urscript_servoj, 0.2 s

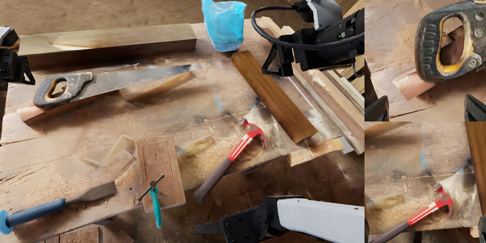R joints -12 77 99 -85 -5 -11, 274 -322 320, 46 0 -89, 1 -100 0, 98. L joints 1 120 112 -64 5 11, 476 273 155, 30 -8 -95, -19 -98 2, 69. Camera 53 1 567, 46 -24 -85, -26 -96 13
servoj([-0.2045, 1.3482, 1.7235, -1.4807, -0.0942, -0.1929]) # right
rq_move(0) # right
servoj([0.0141, 2.0937, 1.9534, -1.1228, 0.0854, 0.1893]) # left
rq_move(77) # left

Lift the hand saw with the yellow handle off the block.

servoj([-0.0043, 2.2103, 2.0908, -1.1540, 0.0812, 0.2107]) # left
rq_move(94) # left
